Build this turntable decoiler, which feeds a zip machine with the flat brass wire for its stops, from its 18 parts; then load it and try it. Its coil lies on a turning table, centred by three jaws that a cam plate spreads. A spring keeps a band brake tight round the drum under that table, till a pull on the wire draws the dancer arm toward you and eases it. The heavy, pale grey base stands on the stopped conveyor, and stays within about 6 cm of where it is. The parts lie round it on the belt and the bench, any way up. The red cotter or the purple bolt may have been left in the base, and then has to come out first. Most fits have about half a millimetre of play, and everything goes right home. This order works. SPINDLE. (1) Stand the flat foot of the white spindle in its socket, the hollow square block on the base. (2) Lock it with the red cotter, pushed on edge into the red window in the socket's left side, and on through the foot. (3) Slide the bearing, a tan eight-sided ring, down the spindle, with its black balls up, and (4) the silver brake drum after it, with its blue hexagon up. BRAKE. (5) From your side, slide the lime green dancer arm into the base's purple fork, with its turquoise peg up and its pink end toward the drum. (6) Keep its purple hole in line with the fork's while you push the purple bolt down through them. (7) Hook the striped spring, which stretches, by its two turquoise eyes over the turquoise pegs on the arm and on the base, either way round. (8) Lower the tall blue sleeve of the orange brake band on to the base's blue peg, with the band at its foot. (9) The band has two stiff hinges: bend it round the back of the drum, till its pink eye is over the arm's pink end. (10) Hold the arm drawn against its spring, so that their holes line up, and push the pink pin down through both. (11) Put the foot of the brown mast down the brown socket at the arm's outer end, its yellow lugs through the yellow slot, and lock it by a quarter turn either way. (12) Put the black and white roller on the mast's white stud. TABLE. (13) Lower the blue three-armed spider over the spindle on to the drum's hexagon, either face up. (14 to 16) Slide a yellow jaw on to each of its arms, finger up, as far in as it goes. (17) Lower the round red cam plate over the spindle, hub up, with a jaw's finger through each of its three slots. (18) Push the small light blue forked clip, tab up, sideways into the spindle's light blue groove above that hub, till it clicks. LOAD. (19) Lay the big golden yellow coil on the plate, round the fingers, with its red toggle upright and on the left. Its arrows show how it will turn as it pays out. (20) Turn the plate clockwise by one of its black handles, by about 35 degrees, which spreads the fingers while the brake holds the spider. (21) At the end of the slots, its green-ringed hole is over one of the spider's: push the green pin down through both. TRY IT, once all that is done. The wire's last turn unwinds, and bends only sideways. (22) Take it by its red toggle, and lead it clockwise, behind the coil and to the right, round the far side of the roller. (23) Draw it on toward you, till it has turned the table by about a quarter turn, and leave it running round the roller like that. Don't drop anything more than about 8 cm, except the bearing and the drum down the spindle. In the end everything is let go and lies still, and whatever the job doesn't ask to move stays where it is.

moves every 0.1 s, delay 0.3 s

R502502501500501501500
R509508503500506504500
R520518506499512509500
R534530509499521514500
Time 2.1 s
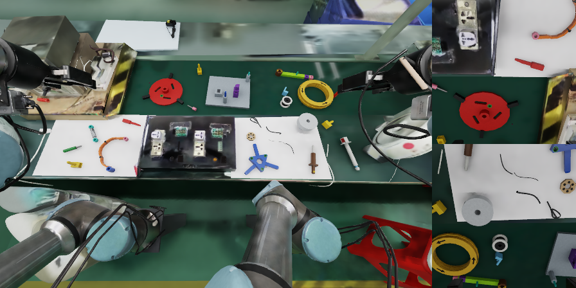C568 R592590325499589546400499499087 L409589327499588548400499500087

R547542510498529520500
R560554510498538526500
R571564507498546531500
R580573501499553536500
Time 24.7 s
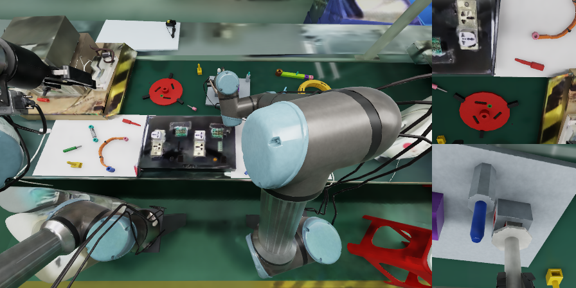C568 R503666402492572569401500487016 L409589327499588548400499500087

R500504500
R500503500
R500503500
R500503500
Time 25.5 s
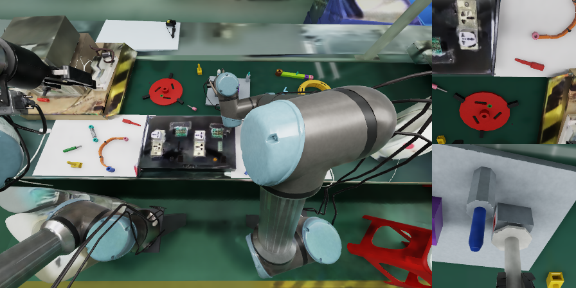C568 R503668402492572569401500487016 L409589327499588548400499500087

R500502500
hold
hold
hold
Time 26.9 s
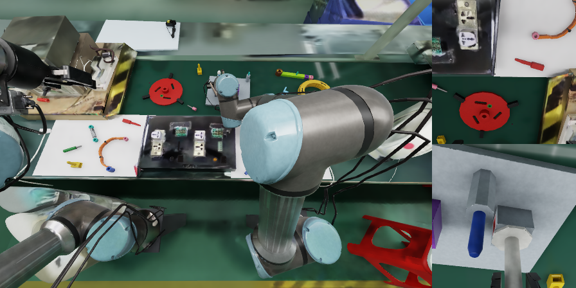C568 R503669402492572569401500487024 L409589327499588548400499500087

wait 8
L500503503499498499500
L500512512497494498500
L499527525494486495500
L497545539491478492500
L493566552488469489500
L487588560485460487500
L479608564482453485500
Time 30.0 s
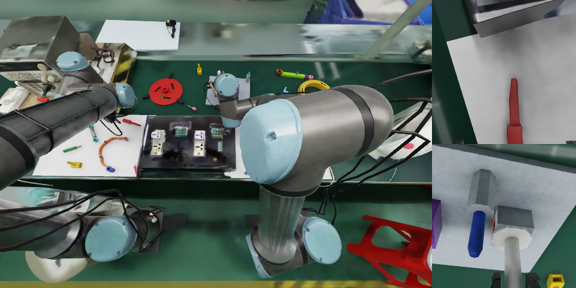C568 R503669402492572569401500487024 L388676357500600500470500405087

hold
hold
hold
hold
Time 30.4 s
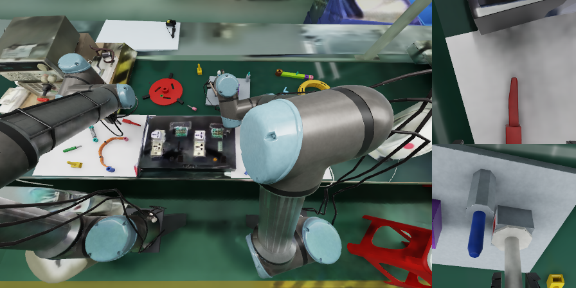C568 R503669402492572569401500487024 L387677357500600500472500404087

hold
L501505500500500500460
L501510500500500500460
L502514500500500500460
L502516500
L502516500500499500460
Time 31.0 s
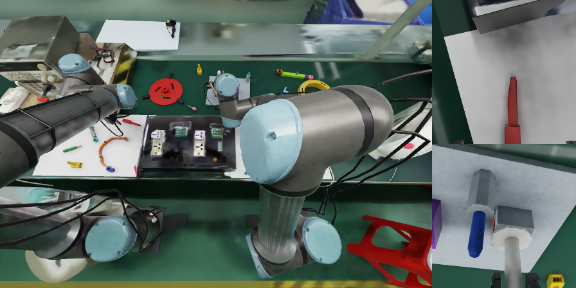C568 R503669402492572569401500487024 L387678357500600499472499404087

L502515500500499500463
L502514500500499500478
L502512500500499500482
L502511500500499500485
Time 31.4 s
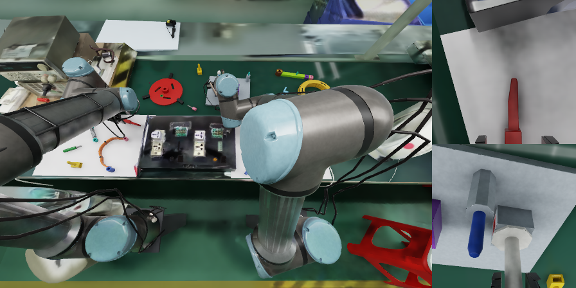C568 R503669402492572569401500487024 L387681357499600499472499404049

L502510500500500500495
L501509500
L501509500
L501508500
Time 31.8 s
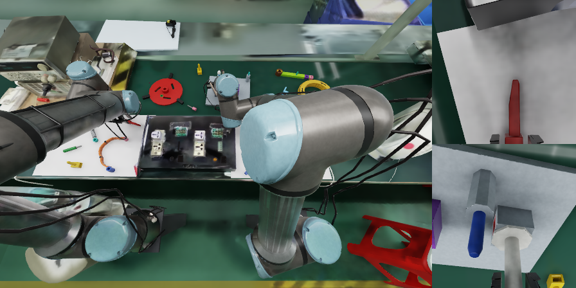C568 R503669402492572569401500487024 L388684357499600499473499404028

L501507500
L501506500
L501506500
L501505500
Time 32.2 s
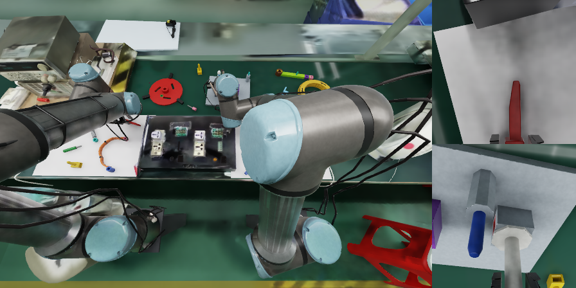C568 R503669402492572569401500487024 L388686356499600499473499404028

L501505500
L501504500
L501504500
L501504500
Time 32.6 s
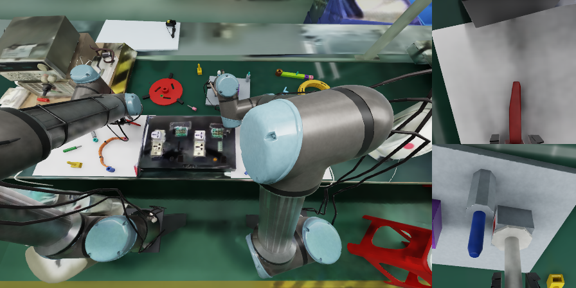C568 R503669402492572569401500487024 L388688356499600499473499404028

L500504501
L500505501
L500505501
L500505500
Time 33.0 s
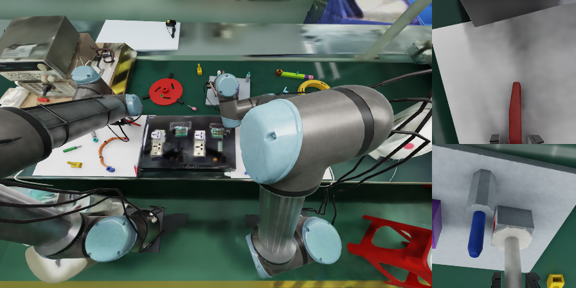C568 R503669402492572569401500487024 L388689356499600499473499404028

L501504500
L501503500500500500471
L501502500500500500471
L500501500500500500471
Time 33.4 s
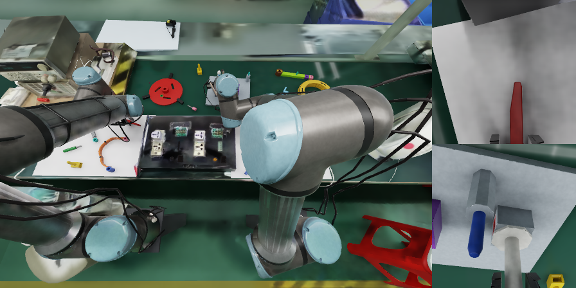C568 R503669402492572569401500487024 L388690357499600499473499404028

hold
L500500500500500500478
L500500500500500500481
L501500500500500500481
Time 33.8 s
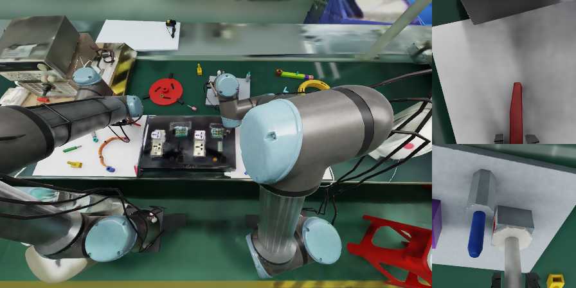C568 R503669402492572569401500487024 L388690356499600499473499404020

L500500500500500500481
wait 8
L500494500
L500488500
L500483500
L500477502
L500475502
L500479502
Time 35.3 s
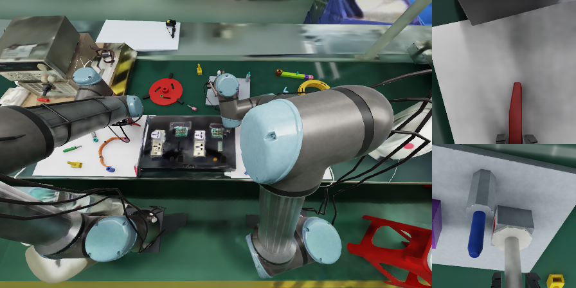C568 R503669402492572569401500487024 L388690356499600499473499404018

L500478502
L500477502
L500475502
L500475502
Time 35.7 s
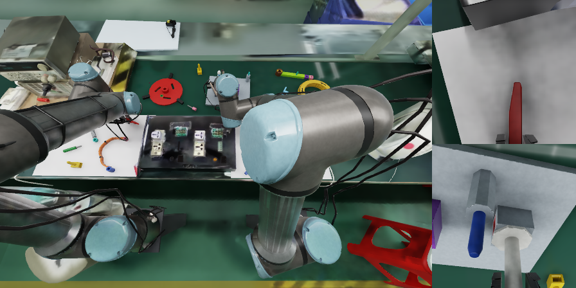C568 R503669402492572569401500487024 L388685356499600499473499404018

L500474502
L500474502
L500474502
L500480502
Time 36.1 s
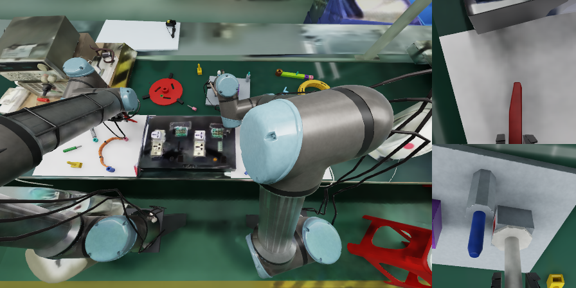C568 R503669402492572569401500487024 L388680356499600499473499404018

L500485502
L500490502
L500494501
L500496501
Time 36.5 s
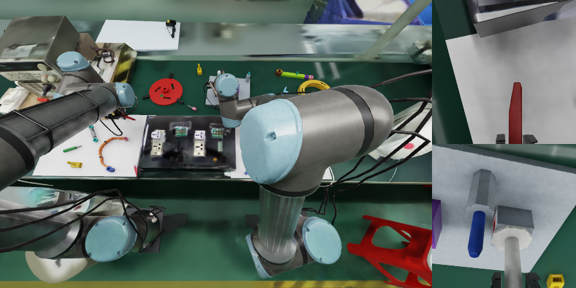C568 R503669402492572569401500487024 L388675356499600499473499404018

L500497501
L500497501
L500498501
hold
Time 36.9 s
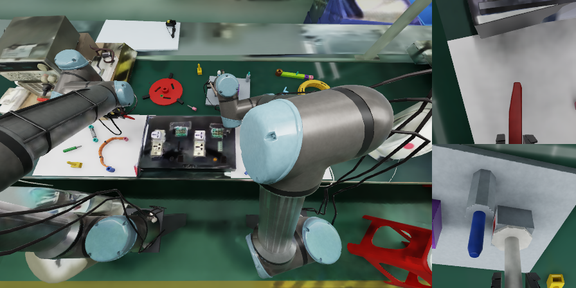C568 R503669402492572569401500487024 L388674356499600499473499404018

hold
hold
hold
hold
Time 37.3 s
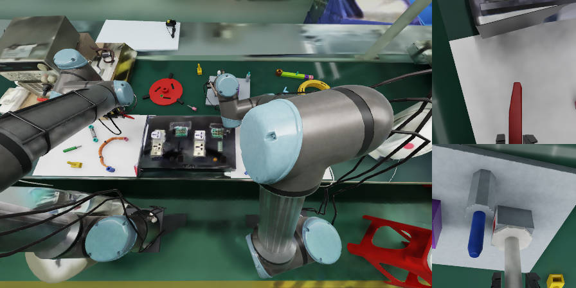C568 R503669402492572569401500487024 L388673356499600500473499404018

L502500502501501500490
L509500506503505498490
L518499513506510496490
L530498520509518493490
L542495527513525490490
L554492532517532488490
L564488536522539487490
L573483537526544487490
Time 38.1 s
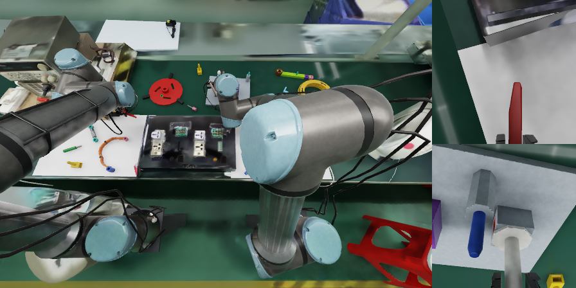C568 R503669402492572569401500487024 L392672360503600504466505406018

L580477537530549487490
L585471534533552488490
L587465529536553489490
L587461523538554491490
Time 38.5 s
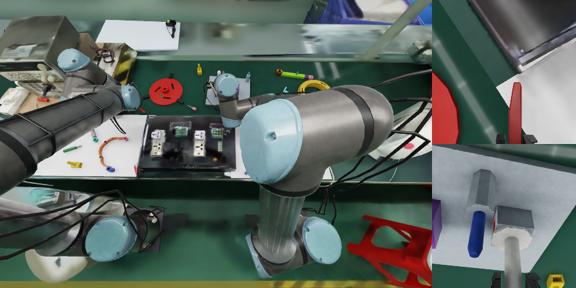C568 R503669402492572569401500487024 L406669368516597518441525423018

L585457515540552493490
L580456508540550494490
L574457502539546495490
L566459497536541496490
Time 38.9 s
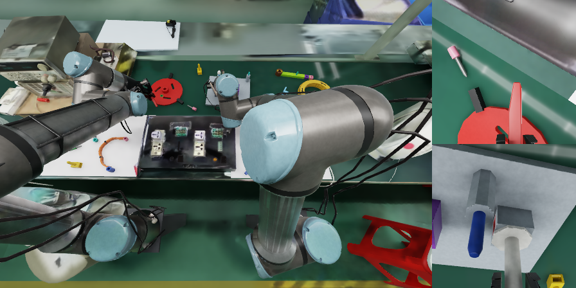C568 R503669402492572569401500487024 L426661377537586534419548466018

L556464493532535497490
L545471492527528498490
L532479492520520499490
L521487494513513499490
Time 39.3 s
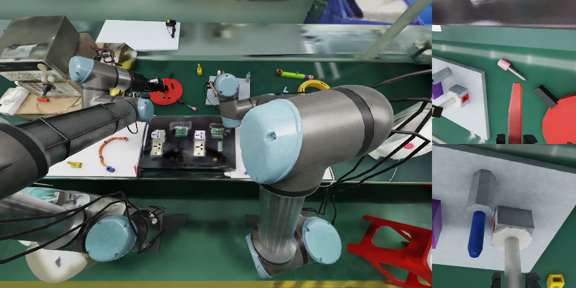C568 R503669402492572569401500487024 L445650378556572542418555516018

L512494496507507500490
L506498497504504500490
L503501498
L501502499
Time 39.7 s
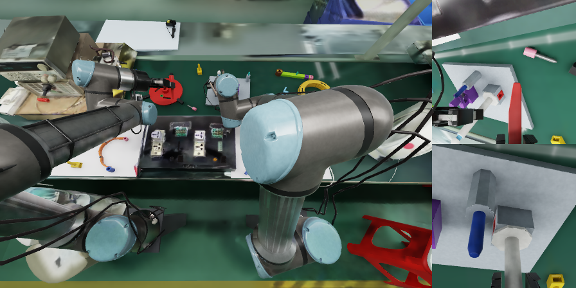C568 R503669402492572569401500487024 L453644377565563543424550541018

L501502499
L501502499
hold
hold
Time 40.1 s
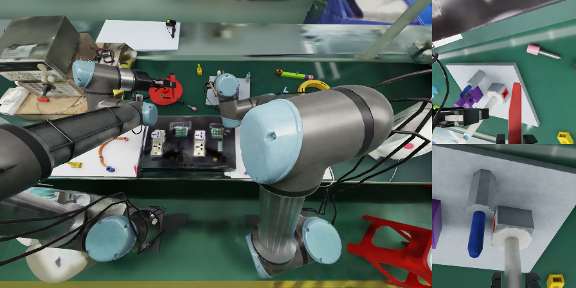C568 R503669402492572569401500487024 L454643377566562543425549544018

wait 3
R500496496
R501491492
R501487488
R502484486
R502482485
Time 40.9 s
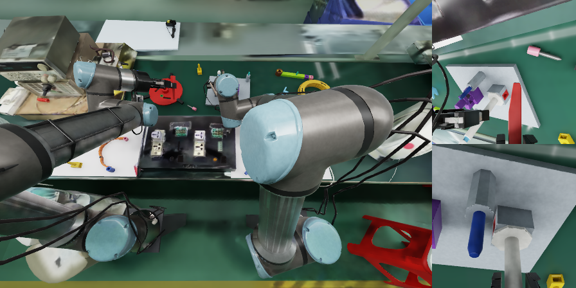C568 R503669402492572569401501487024 L455644376566562543425549544018

R502482484
R502482484
R502486487
R501490491
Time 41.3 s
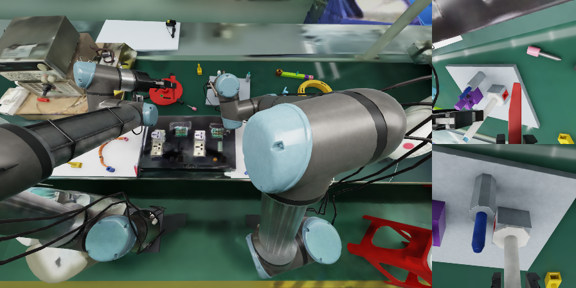C568 R503665399492572569401501487024 L455644376566562543425549544018

R501494495
R500496497
R500497499
R500498499
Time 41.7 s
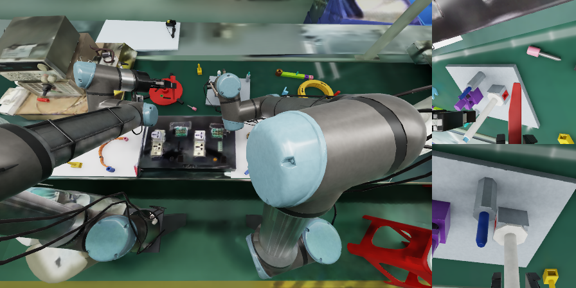C568 R504662396492572569401501487024 L455644376566562543425549544018

hold
hold
hold
hold
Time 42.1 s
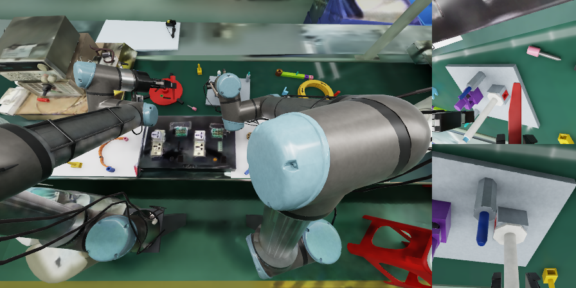C568 R504662395492572569401501487024 L455644376566562543425549544018

R499498499498498501500
R494493496494494503500
R489486491490489506500
R485477486486485509500
R483471482485483511500
R485473482487485510500
R489479486491489508500
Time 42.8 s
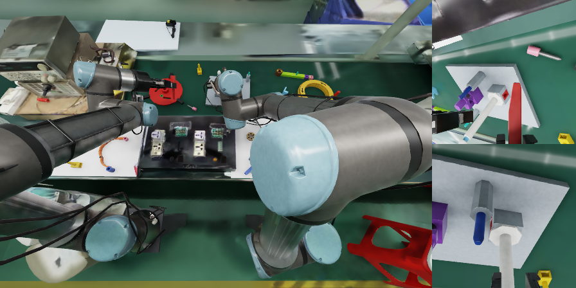C568 R502660394487575565401498483024 L455644376566562543425549544018

R493486491494493505500
R497492496497497503500
R499495499
R500497500
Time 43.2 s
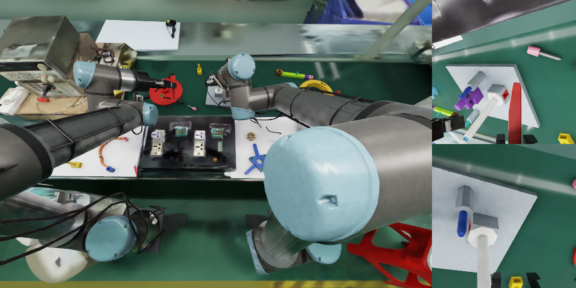C568 R499654389474580554405488472024 L455643376566562543425549544018

hold
hold
hold
hold
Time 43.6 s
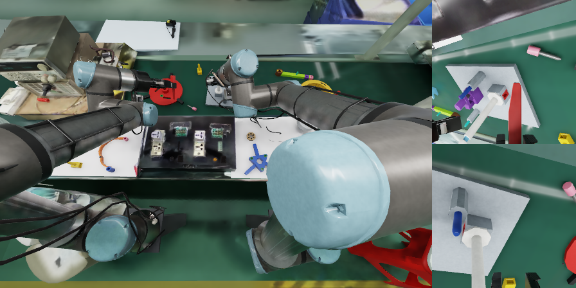C568 R498653388471581552406485470024 L455643376566562543425549544018

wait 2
R495500501499498501500
R483497500496495504500
R465491499491490509500
R446483496486485514500
R430472492481481519500
R421460488478478523500
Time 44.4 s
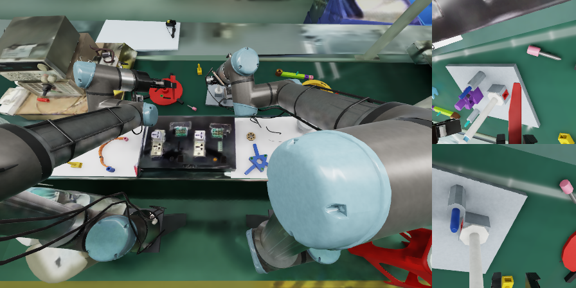C568 R497652389469581551406484469024 L455643376566562543425549544018

R418449483477478525500
R423442481478480526500
R434442481480483524500
R450452485485488519500
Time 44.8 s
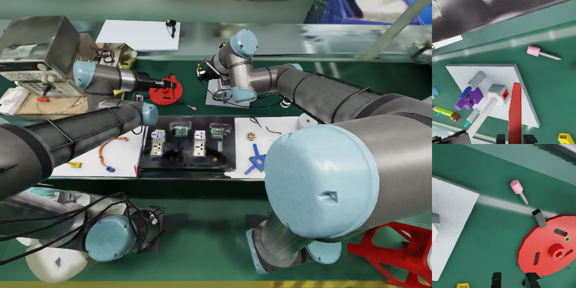C568 R482646388452581534415466460024 L455643376566562543425549544018

R467467489490492512500
R481481493494495507500
R490491496496497504500
R494497498498499502500
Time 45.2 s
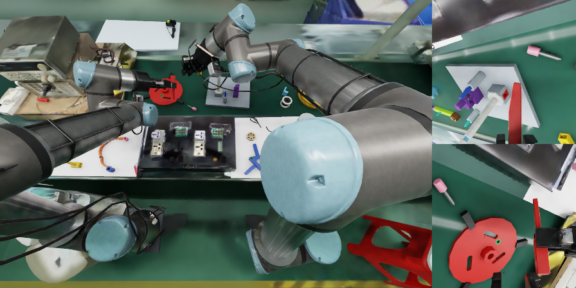C568 R466632383433573512430444456024 L455643376566562543425549544018

R497500499
R498501499
R499502499
hold
